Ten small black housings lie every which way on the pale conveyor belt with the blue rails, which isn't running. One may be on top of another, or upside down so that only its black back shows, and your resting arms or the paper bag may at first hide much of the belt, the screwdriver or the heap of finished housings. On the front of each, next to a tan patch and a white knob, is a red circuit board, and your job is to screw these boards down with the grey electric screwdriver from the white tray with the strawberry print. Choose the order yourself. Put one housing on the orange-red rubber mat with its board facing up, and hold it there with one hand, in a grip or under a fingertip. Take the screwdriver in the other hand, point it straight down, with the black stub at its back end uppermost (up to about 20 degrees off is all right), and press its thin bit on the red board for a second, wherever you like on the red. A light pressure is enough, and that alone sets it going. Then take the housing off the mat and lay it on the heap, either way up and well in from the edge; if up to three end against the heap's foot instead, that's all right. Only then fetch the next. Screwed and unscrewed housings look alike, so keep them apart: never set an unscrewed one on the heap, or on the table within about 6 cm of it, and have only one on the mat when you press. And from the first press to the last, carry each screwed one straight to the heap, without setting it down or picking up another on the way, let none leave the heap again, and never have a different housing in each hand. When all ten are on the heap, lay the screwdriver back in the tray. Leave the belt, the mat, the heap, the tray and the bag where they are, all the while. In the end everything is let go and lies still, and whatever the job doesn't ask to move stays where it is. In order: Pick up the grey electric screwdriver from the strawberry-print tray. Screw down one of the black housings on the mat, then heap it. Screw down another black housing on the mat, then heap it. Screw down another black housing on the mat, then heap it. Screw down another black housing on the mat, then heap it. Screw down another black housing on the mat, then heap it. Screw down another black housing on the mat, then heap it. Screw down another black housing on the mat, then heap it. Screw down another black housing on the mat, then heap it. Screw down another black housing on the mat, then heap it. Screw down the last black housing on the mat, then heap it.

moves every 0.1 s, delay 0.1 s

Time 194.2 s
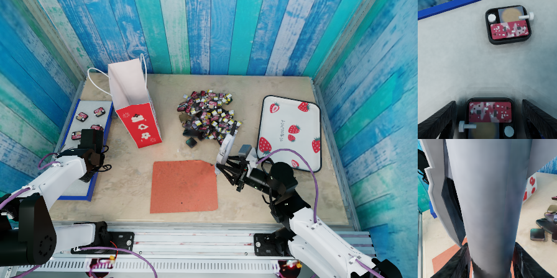C562 R510667317413511548549523584032 L386703326443579520534501594056

L506508498498501496495
L506507498498501496495
L506507498498501496495
L506507498498501496495
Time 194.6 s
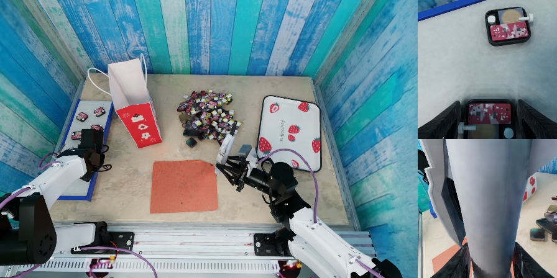C562 R510667317413511548549523584032 L386703326442579520534501594048

L506507498498501496495
L506508498498501496495
L506507498498501496495
L507507498498501496495
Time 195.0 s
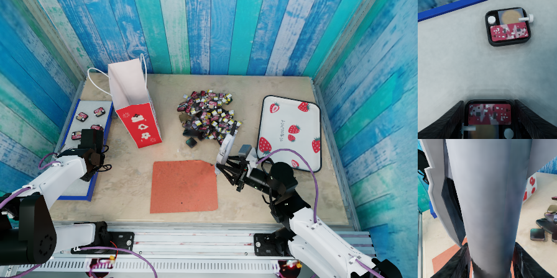C562 R510667317413511548549523584032 L386703326442579520534501594042

L507507498498501496495
L507507498498501496495
L507508498498501495495
L507494492495502496509
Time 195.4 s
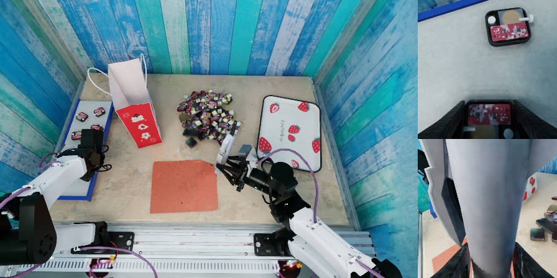C562 R510667317413511548549523584032 L386703326442579520534501594040

L508480486493502496500
L508468481492502496500
L508454486495503497500
L506443496500503499500
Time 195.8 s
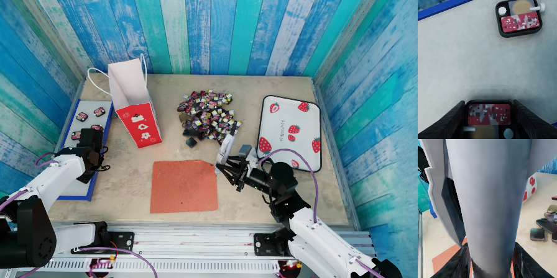C562 R510667317413511548549523584032 L387701322445582514535507593040

L505439502503504500500
L504453501503504500500
L513464505506510501500
L521471510509516501500
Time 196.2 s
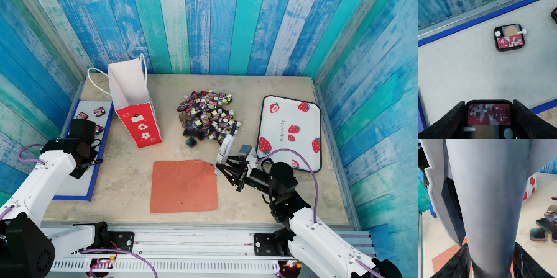C562 R510667317413511548549523584032 L388688323446583516537506593040

L530473516513522501500
L532476517515523501500
L535483515515525501500
L536485517515525501500
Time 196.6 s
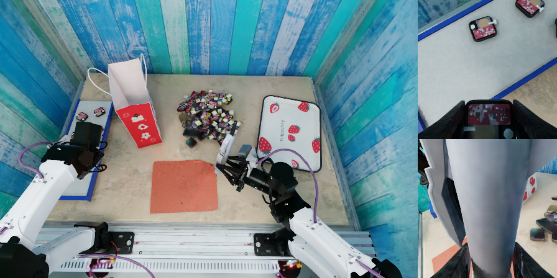C562 R510667317413511548549523584032 L396685324451581532555501584040

L537486516515526501500
L538485517516526500500
L539486516516526499500
L540486516516526499500
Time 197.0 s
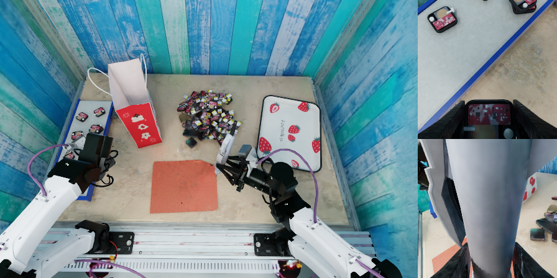C562 R510667317413511548549523584032 L407686325461578548575496566040

L542486516517526498500
L543485516517526498500
L545483516518526497500
L547482516518527497500
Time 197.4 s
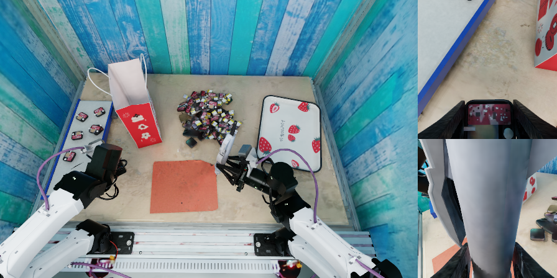C562 R510667317413511548549523584032 L418689325476575562590493544041

L548482515518527496500
L549481515518527496500
L552481515518527495500
L554481515518527495500
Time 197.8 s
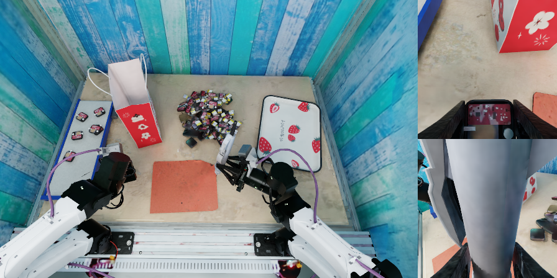C562 R510667317413511548549523584032 L430692326493571570598492517041

L556480514518527495500
L557481513517527495500
L559478512517528494500
L560476511518528493500
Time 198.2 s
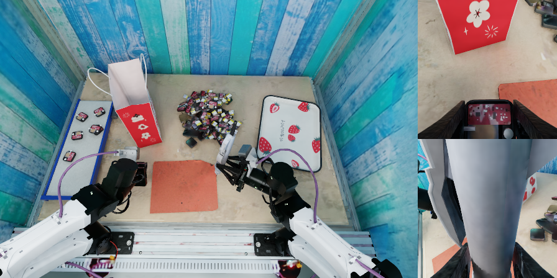C562 R510667317413511548549523584032 L443695326513566574599492490041

L562474510519528492500
L564472508520528491500
L565470507520528491500
L565470506520528491500
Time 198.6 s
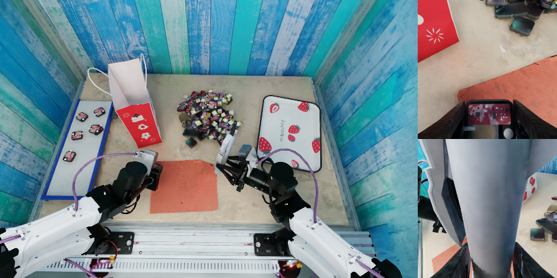C562 R510667317413511548549523584032 L457698326531563571593494464041

L551467507518521490500
L551468506518521489500
L554470505518523489500
L546472504515519490500
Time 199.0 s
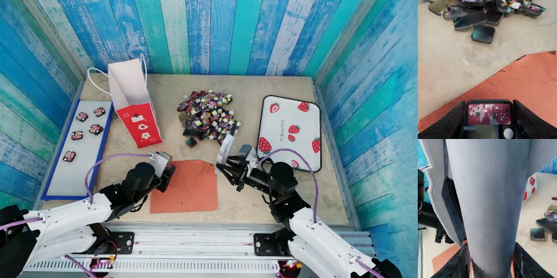C562 R510667317413511548549523584032 L469700326546557568584497445041

R494491510505502503490 L545474503515518490500
R487481520510504507490 L546472504516518488500
R487477521512504507490 L542474504514516489500
R481478524512504508490 L536480504512513490500
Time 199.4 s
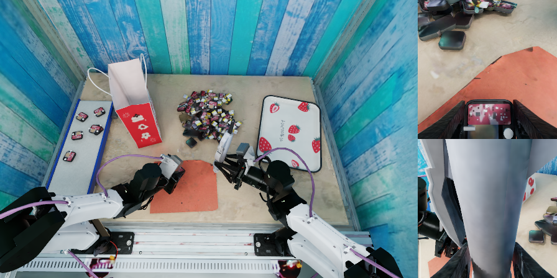C562 R508668320413511549550522584032 L477704325556556562574500433041

R478480526513504510490 L532481505512510489500
R480482522511504509490 L528481505511508489500
R481493518507503507490 L523483505510506489500
R481496516505503506490 L520482506510504489500
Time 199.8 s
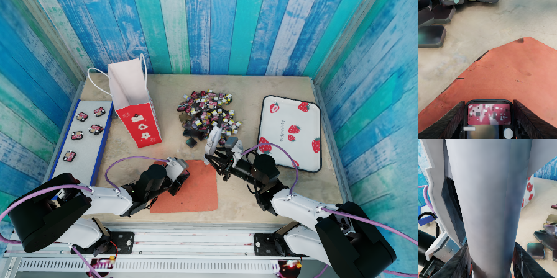C562 R501671327414508550551520584032 L481709325560555558569501428041

R480499515504502505490 L519483505509503489500
R480508512501501503490 L517487505508503491500
R484509508500501502490 L514492503506503493500
R484508506500500502490 L512497502504503495500
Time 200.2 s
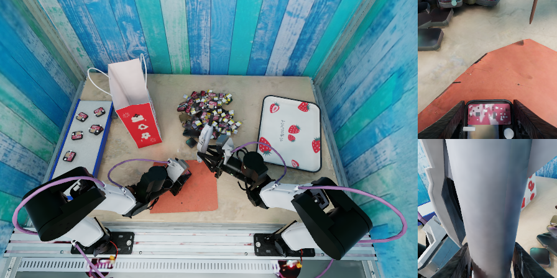C562 R494676331414508550551520584032 L483711326562551560569501428041

R487506504500500502490 L510500501503503496500
R491500503 L509499500502503497500
R493499501500501503490 L508502499501503498500
R493498500 L507503499
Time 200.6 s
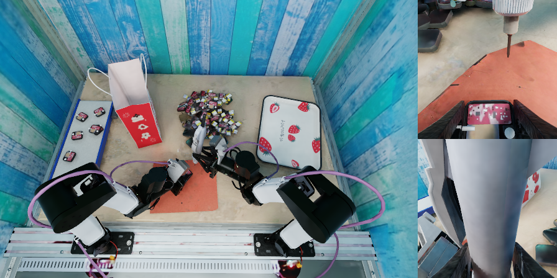C562 R490681332413511549550521584032 L483712326563549561569501428041

R492500499500500502490 L506505498
R493501498 L505507498499502500500
R494501498 L505510497
R494502498500501501490 L504512496497502502500
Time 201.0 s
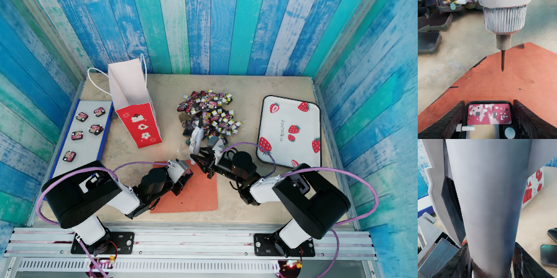C562 R488682332413512548550522584032 L484712327564546561569501427041

R494503499 L503515496497502502500
R495500500 L502515496496502503500
R497498501 L502515495496502503500
R499496501 L502513495495502504500
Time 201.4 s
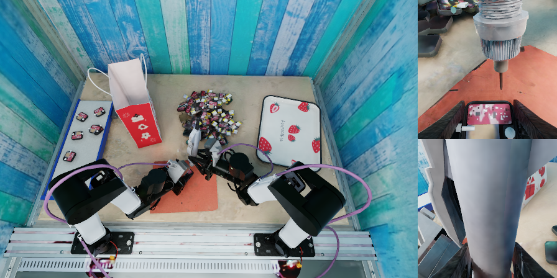C562 R487684331413514548550522584032 L484712327565544562569501427041

R499494501 L501514494495502504500
R499494500 L501514495495502504500
R499494500 L501513495495502504500
R499494500 L501514494495502504500
R499494500 L502514494495502504500
R499494500 L502514494495502504500
R499494500 L501514495495502504500
R499494500 L501514495495502504500
R499494500 L501514495495502504500
R499495500 L502514494495502504500
